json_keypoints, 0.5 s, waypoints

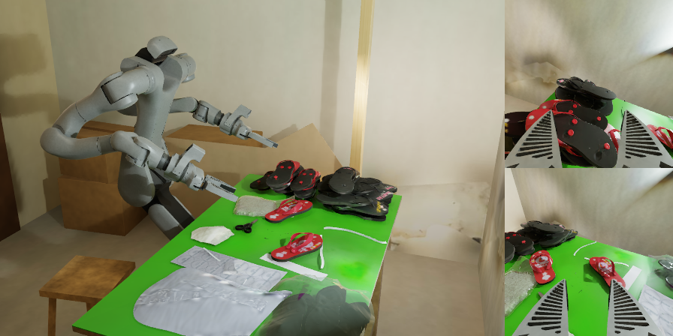R 359 -200 187, 80 36 -48, 44 -89 6, 74. L 355 264 222, 93 1 -36, 13 -94 31, 119. Camera 965 -1667 859, -32 88 -34, 94 34 0
{"right": {"points": [263.5, -243.0, 244.8, 338.7, -157.4, 184.4, 380.3, -241.8, 190.3]}, "left": {"points": [243.2, 262.0, 265.7, 364.4, 198.5, 244.1, 345.8, 328.7, 200.7]}}

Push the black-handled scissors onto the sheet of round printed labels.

{"right": {"points": [307.6, -210.5, 209.8, 323.7, -110.9, 129.4, 402.4, -163.8, 135.7]}}
